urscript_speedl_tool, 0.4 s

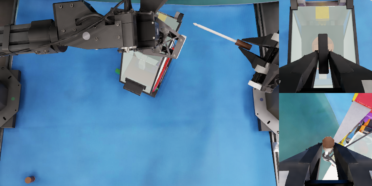R 254 528 235, -51 62 60, -35 49 -80, 13. L 33 498 249, 21 87 45, 91 -1 -42, 12. Camera 790, 1 97 22, 100 -1 0

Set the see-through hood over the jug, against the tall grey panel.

speedl(in_tool([-0.015, -0.004, 0.016, -0.02, -0.02, 0.01]), a=5) # right
rq_move(255) # right
speedl(in_tool([0.004, -0.001, 0.000, 0.00, 0.01, 0.01]), a=5) # left
rq_move(255) # left
